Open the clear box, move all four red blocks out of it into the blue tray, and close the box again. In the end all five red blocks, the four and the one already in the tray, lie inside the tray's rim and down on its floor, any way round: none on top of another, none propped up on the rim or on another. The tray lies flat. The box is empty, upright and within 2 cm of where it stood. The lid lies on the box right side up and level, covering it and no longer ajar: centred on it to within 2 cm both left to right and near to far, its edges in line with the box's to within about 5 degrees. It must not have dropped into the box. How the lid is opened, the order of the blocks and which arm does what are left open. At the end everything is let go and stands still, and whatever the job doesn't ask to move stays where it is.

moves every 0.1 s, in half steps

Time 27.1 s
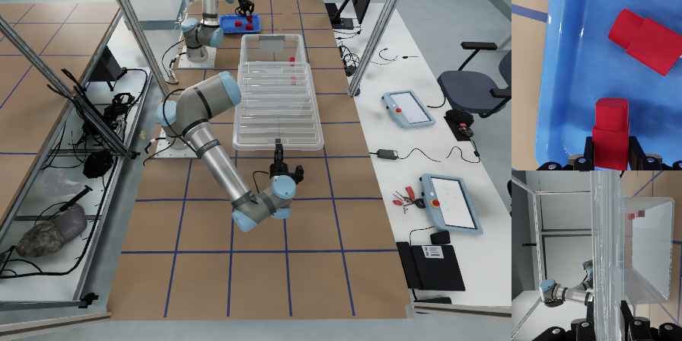C561 R526693397501500600500600500023 L489743738527594519408531475033

L498520500
L500510500
L500504500
hold
hold
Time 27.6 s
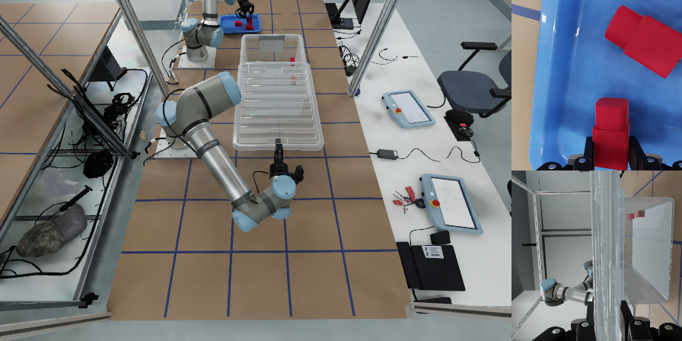C561 R526693397501500600500600500023 L489745738527594519408532475033

hold
hold
L500500500500500500518
L500498500500500500518
L500484500500500500518
L500468500500500500518
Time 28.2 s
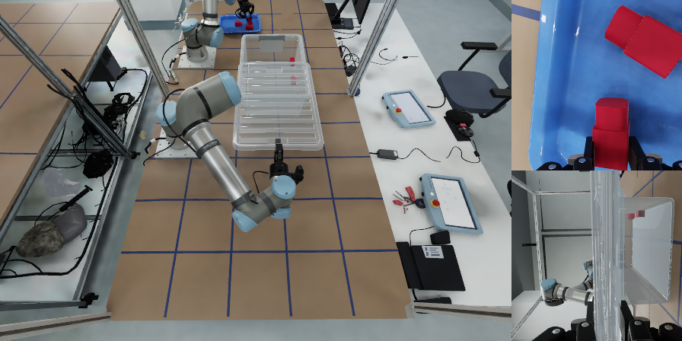C561 R526693397501500600500600500023 L489745738527594519408531475040

L502434494500500500518
L506404492
L521388458500502498500
L535380423500504498500
L552392381500506496500
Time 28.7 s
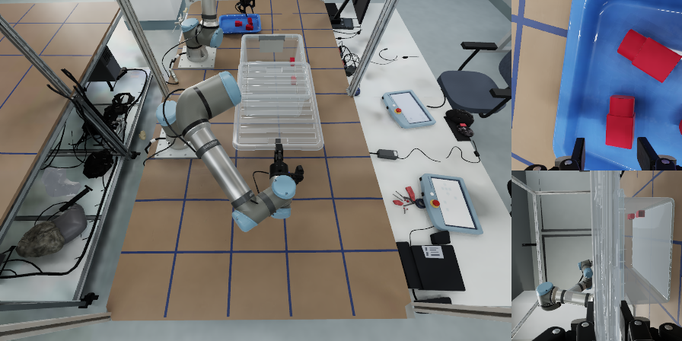C561 R526693397501500600500600500023 L491732734528594519408532476051

L566406351498508496500
L573422327498510496500
L579432315498510496500
L581436309498510496500
L583438307498512496500
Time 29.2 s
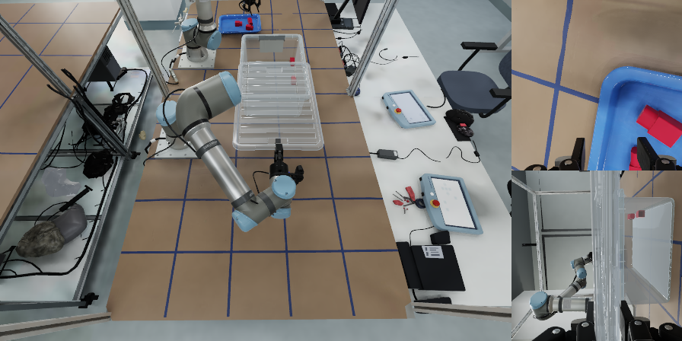C561 R526693397501500600500600500023 L503720708530594517408533480051

L583440305498512496500
L583440305498512496500
L581440305498512496500
L581440305498510496500
L583440305498510496500
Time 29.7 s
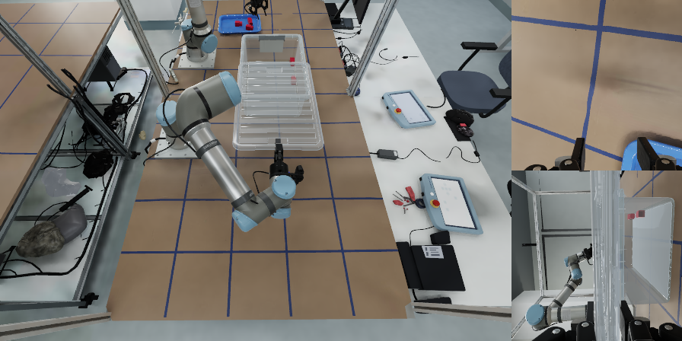C561 R526693397501500600500600500023 L515711679533593513407535485051

L583438307500510494500
L585440305500512494500
L585442305498512494500
L585446303498512494500
L585448303498512496500
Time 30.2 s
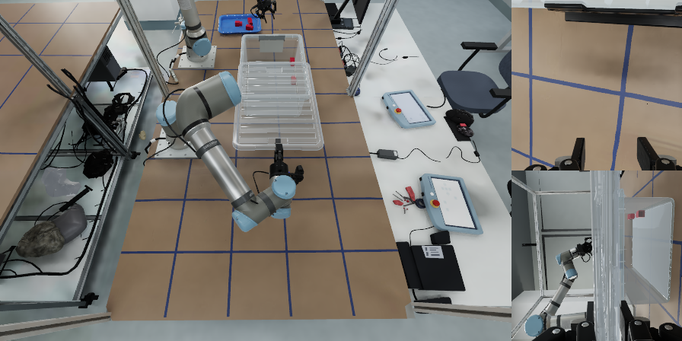C561 R526693397501500600500600500023 L528703650536593511408537490051

L585458301498512496500
L587464299498514496500
L587482299498514494500
L589500299498514494500
L585538311498514494500
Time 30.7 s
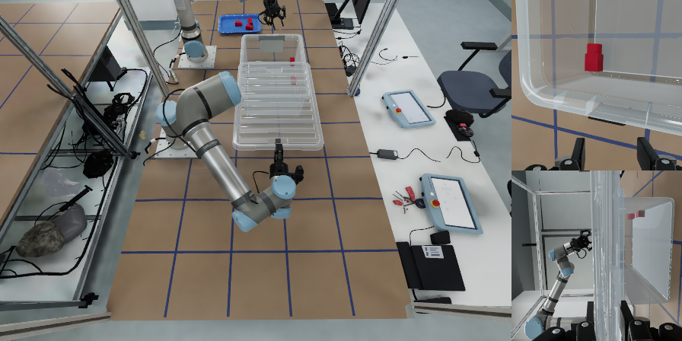C561 R526693397501500600500600500023 L541699620539592507408539497051

L581572323498514494500
L572612351498512494500
L564644375498512496500
L552652403498508496500
L545652423498508498500
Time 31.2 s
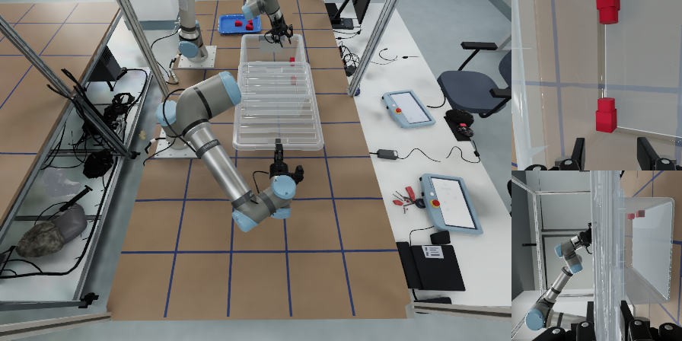C561 R526693397501500600500600500023 L552715598542591503409542502051

L535630447
L529606466
L520570480
L512544490
L508522494
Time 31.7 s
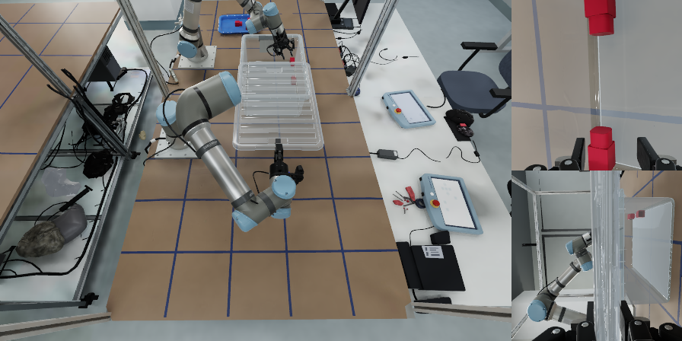C561 R526693397501500600500600500023 L556730593542591502409542504051

L506510498
L504502498
hold
hold
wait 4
L504512502500500500460
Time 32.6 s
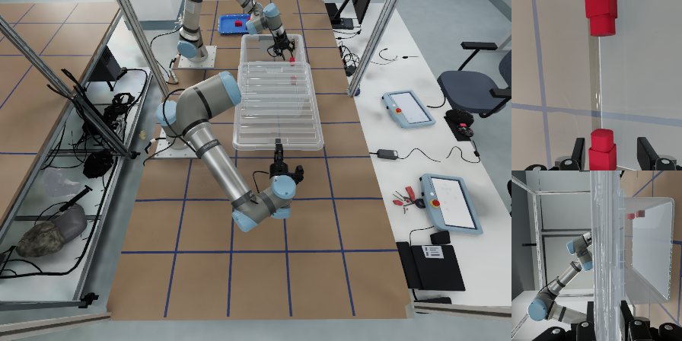C561 R526693397501500600500600500023 L556731593542591502409542504051

L510522502500500500460
L522544502500500500460
L532564501
L538580501500500500467
L542590503500500500482
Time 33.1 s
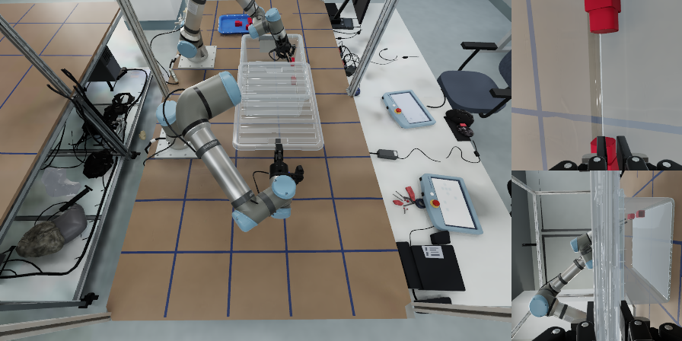C561 R526693397501500600500600500023 L560738593542591502409542504012

L538582503
L532570503
L522550508
L514530512
L508518518
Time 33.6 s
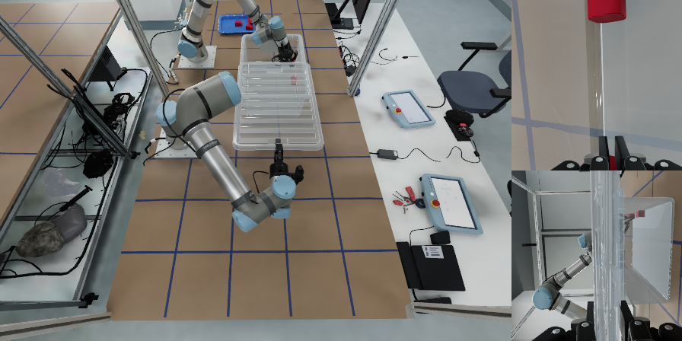C561 R526693397501500600500600500023 L564747594542591502409542504010

L504508520
L502504522
L502502522
L498502522
L494502518
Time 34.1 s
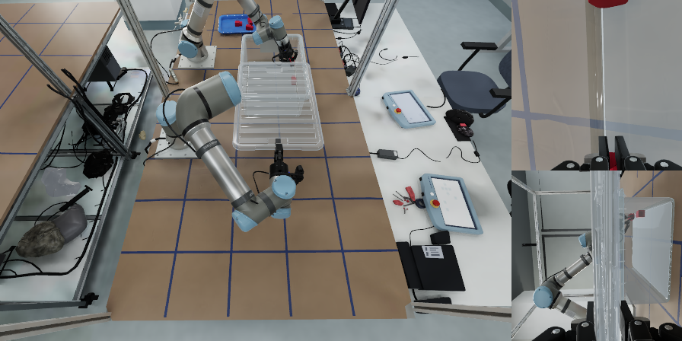C561 R526693397501500600500600500023 L565748596542591502409542504010

L490502516
L484502514
L482500512
L480498510
L482498508
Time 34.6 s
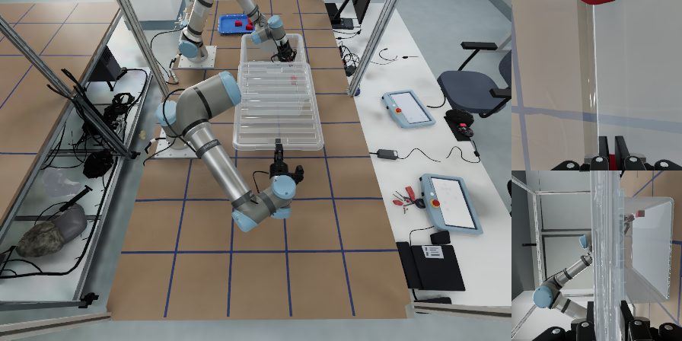C561 R526693397501500600500600500023 L563748598542591502409542504010

L484498506
L484492500
L484484492
L480464494
L474444496
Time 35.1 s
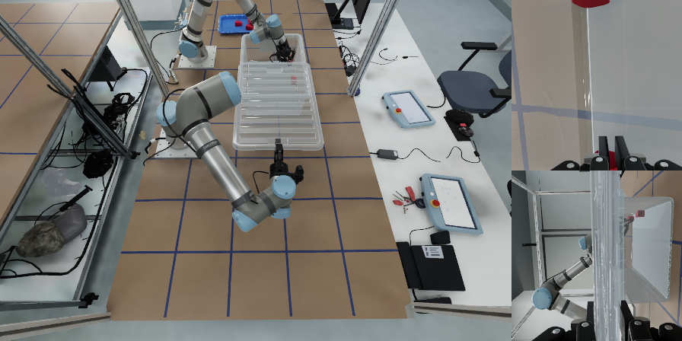C561 R526693397501500600500600500023 L560746598542591502409542504010

L474430510504502498500
L476420522506504498500
L482428528506504498500
L488438530506504498500
L492456522
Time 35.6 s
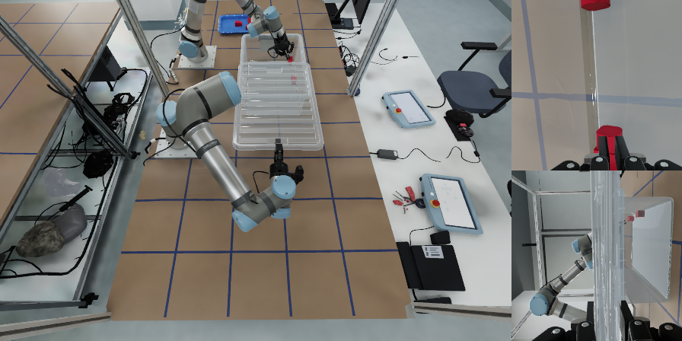C561 R526693397501500600500600500023 L558736601543590504410543506010

L494472516
L496484510
L496492506
L498496504
hold
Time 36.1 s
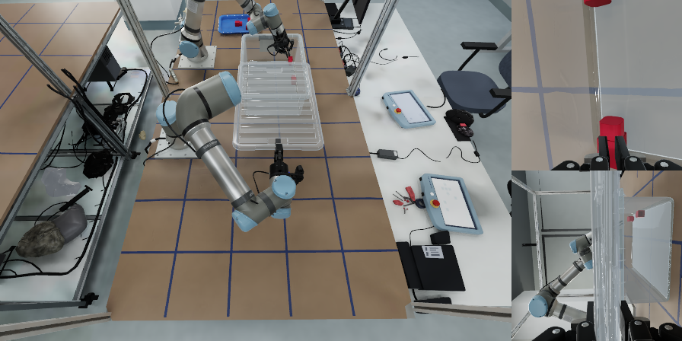C561 R526693397501500600500600500023 L557733602543590504410543507010

hold
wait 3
L504514502500500502530
L510528504500500502530
L520552506500502504530
L530572510500502506530
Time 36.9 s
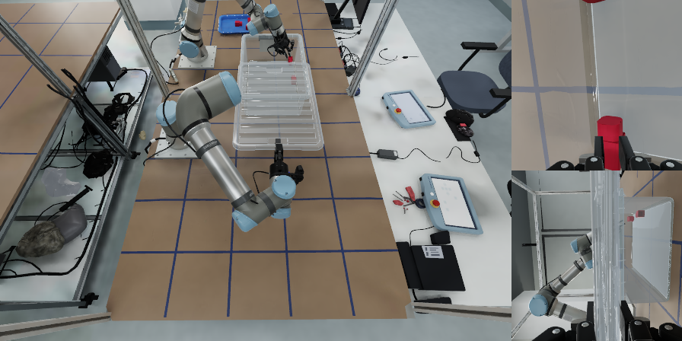C561 R526693397501500600500600500024 L558736603542591504409542507025

L534578507500502504523
L536578505500502504508
L524560504500500508500
L514544502500500512500
L502528500502500518500
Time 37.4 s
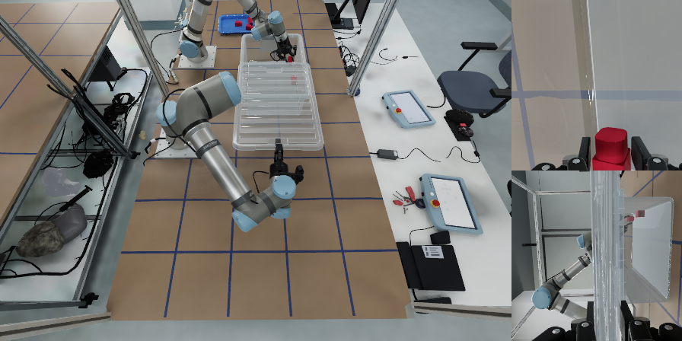C561 R526693397501500600500600500023 L562746604539592504408539508041

L492520500502498522500
L488514500502498522500
L488510498500498520500
L492506498500500514500
L496504498500500510500
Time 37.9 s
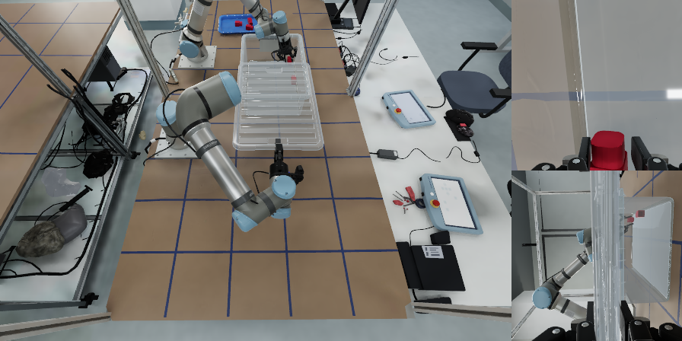C561 R526693397501500600500600500023 L560748604529595505405529507041

hold
hold
L500500498500500500460
L500502498500500500460
L500502498500500500460
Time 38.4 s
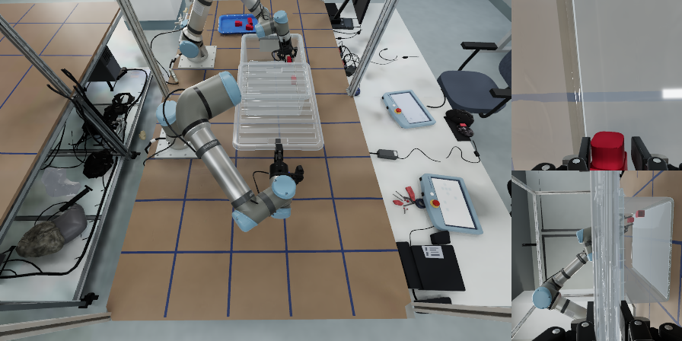C561 R526693397501500600500600500024 L560748604527596505404527508037

hold
L500502500500500500467
L502500502500500500474
L500500500500500500474
L496486498500500500474
L492470496
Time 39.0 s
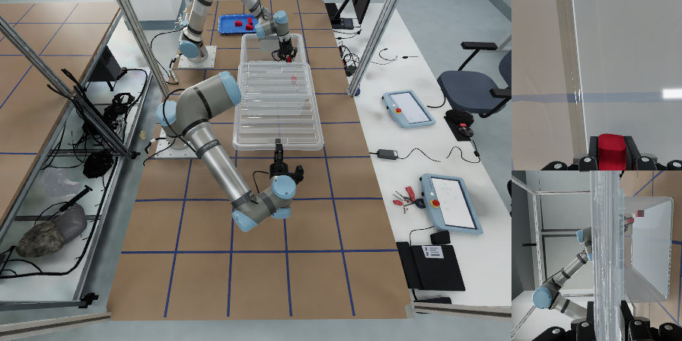C561 R526693397501500600500600500024 L560748604527596505404527508026

L484436492
L478404486
L470366478
L464336473
L456312473500498500490
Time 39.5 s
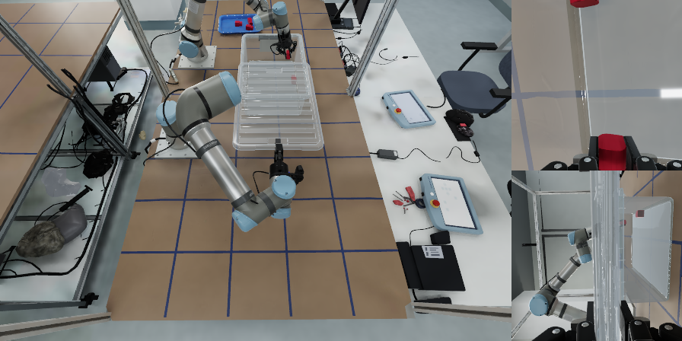C561 R526693397501500600500600500024 L557733601527596505404527508026

L452296473
L436300503500494498490
L421310531500494498490
L405348578500492498490
L394384618500490498490
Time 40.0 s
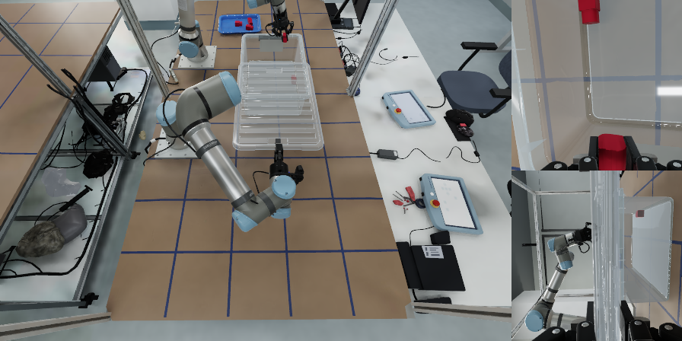C561 R526693397501500600500600500024 L547705604528596506404527505026

L382430646500490500490
L379464664500488500490
L375492672500488500490
L371510674500488500490
L367526670500490500490
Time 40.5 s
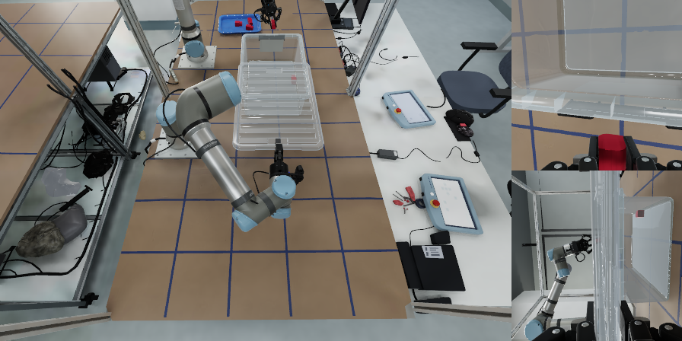C561 R526693397501500600500600500024 L529699628527596508404527499026

L365534668500490500490
L361544662500490500490
L359550660500490500490
L357556656500490500490
L357560654500490500490
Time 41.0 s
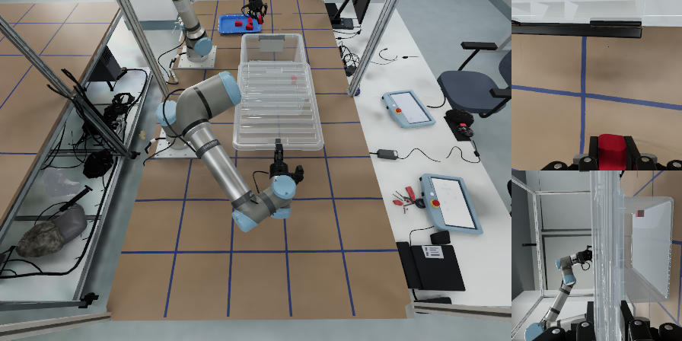C561 R526693397501500600500600500024 L509706653526596509404527494026

L354564650500492500490
L354566650500492500490
L354566648500492498490
L354566648500492498490
L354566648500490498490
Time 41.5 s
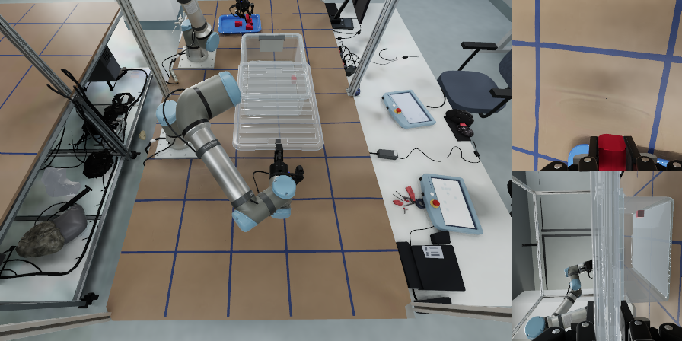C561 R526693397501500600500600500024 L487716677526596510404527490026

L354566648500490500490
L354566648500490500490
L352566648500490500490
L362572640500492500490
L370578632500492500490
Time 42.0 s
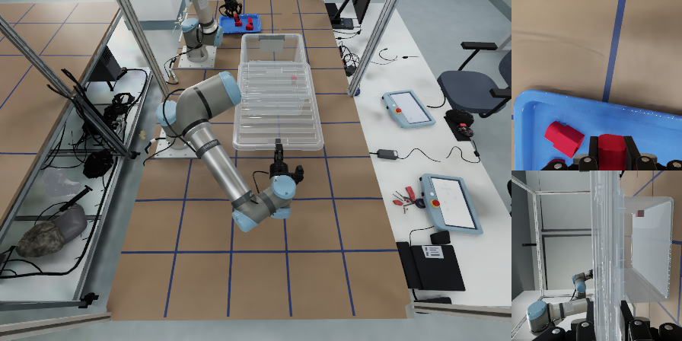C561 R526693397501500600500600500024 L466726699526596511405527485026

L396588604500494500490
L419596579
L447594549
L466592529
L482582514
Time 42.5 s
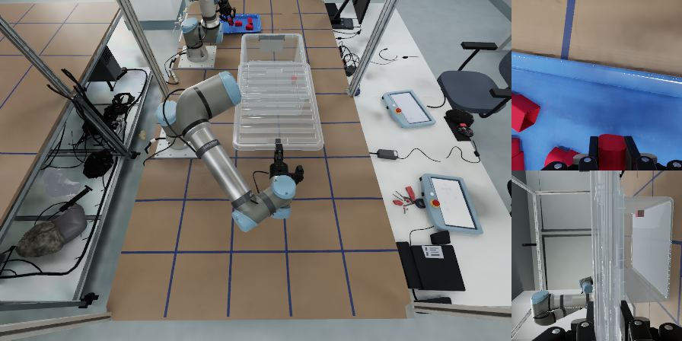C561 R526693397501500600500600500024 L455739711525596512405527483026

L490574506
L496554502
L498534500
L500520498
L500510498
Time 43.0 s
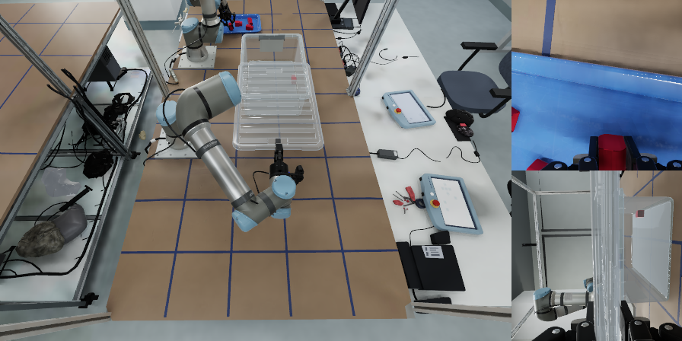C561 R526693397501500600500600500024 L454747712525596512405527482026

L500504498
hold
hold
hold
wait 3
L500498500500500500522
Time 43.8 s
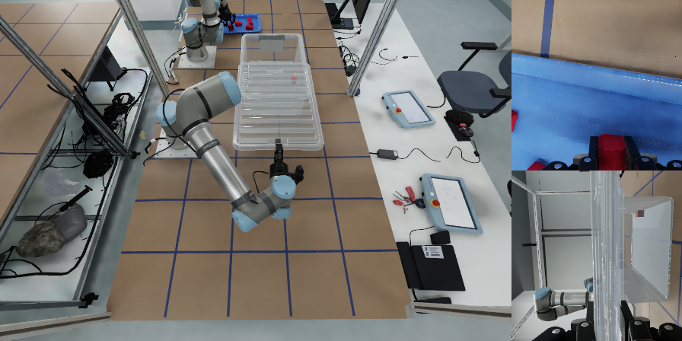C561 R526693397501500600500600500024 L454748711525596512405527483026

L500498500500500500522
L500484500500500500522
L500468500500500500522
L504432496502502500522
L508402490502504500507
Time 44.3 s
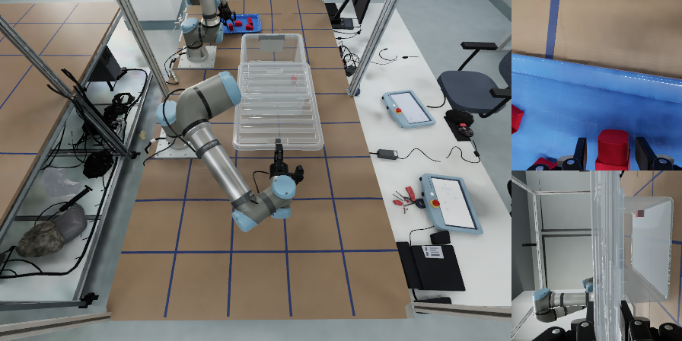C561 R526693397501500600500600500024 L454744711525596512405527483048

L531386455504512500500
L553378423506522500500
L578388385508532502500
L596402358508542502500
L607414340510546504500
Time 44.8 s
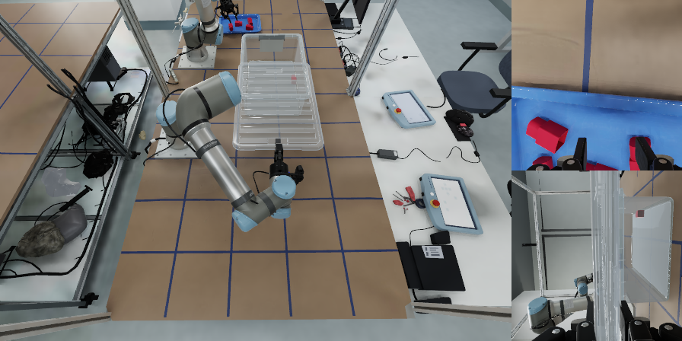C561 R526693397501500600500600500024 L463727699526596511404527495048

L613422330510550504500
L615426324510550504500
L615426322510552504500
L617426320510552504500
L617426318510552504500
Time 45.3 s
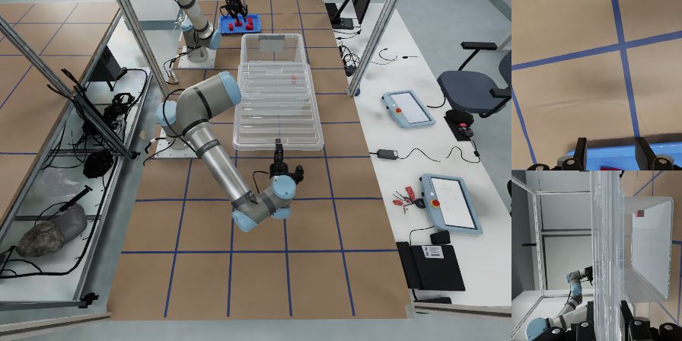C561 R526693397501500600500600500024 L480716673527596509406525522048

L617428318512552504500
L619428318512552504500
L619432318512552502500
L621436316512552502500
L621442316510554504500
